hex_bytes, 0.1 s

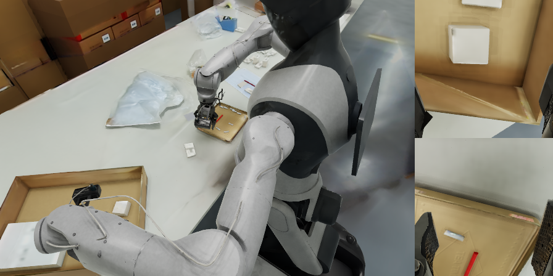R -11 780 775, -4 99 -16, -97 0 25, 70. L -308 707 267, -10 93 36, 96 0 27, 79. Camera 874, 0 74 67, 100 0 0

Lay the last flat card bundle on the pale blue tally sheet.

87185581A81E8407346BF80080080080080080056F
